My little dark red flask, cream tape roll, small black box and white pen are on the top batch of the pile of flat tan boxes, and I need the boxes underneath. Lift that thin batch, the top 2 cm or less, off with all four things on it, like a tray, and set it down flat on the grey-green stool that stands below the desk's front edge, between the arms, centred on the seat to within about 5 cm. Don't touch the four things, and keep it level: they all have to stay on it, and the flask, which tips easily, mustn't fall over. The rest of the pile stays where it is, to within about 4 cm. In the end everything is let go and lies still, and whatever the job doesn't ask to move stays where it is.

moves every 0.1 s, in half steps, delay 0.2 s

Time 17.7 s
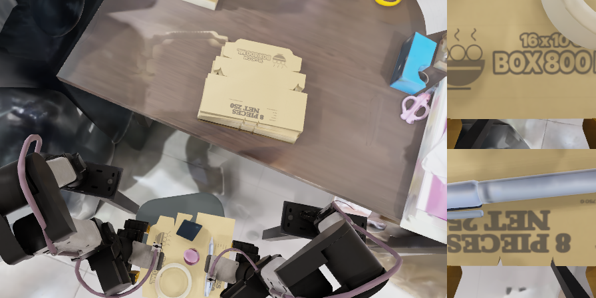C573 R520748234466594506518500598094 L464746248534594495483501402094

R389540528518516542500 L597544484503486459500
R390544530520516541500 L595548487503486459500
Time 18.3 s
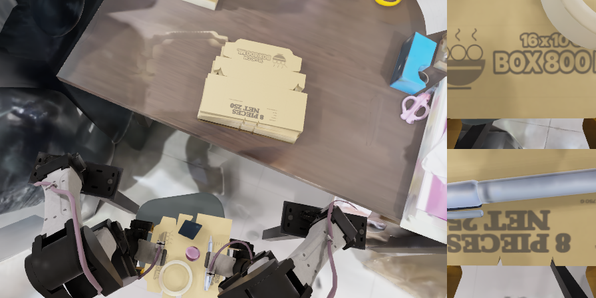C573 R520768236466594505517501598094 L464766249534594494483500401094

R388528545520512541500 L591538500503490461500
R389530551522512541500 L591540506505490460500
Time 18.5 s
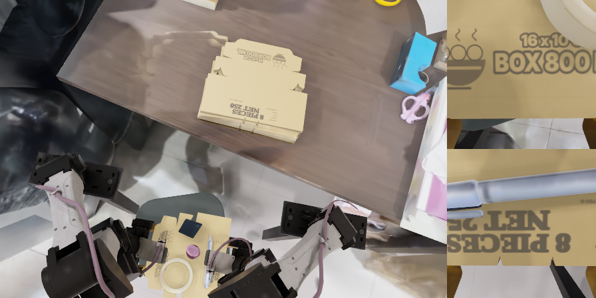C573 R520774237466594505517501598094 L464772251534594494483500401094

R388534553520512541500 L591544510503492461500
R389524549519512539500 L590536504503492461500
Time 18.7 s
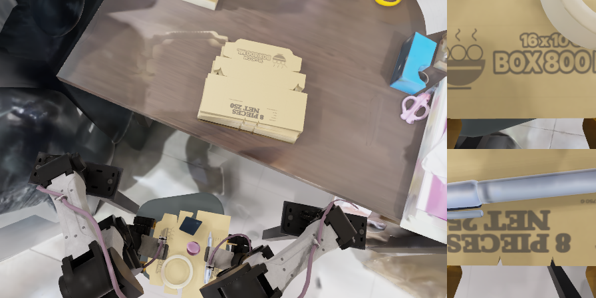C573 R520779240466594505517501599094 L464777253534594495483500401094

R389522551519512539500 L589534506505492462500
R389518547518512542500 L588530502503492463500
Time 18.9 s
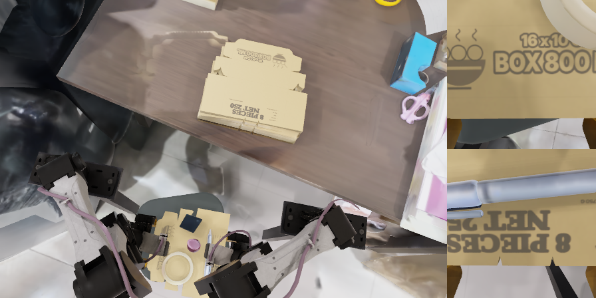C573 R520785242466594505517501599094 L464782255534594495483500401094

R390514542518512542500 L587524498501492461500
R389508540517512540500 L587520496501492461500
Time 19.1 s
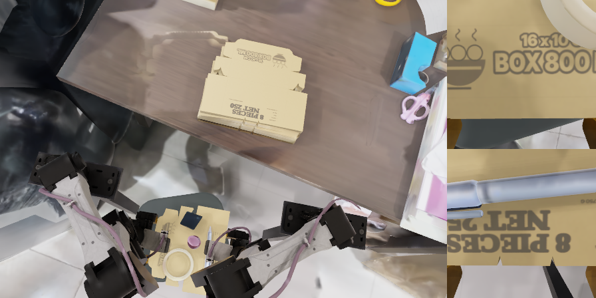C573 R520789244466594506517500599094 L464786257533594495483501401094

R389502536515512540500 L586516493501492461500
R390500534515512540500 L587514488499492464500
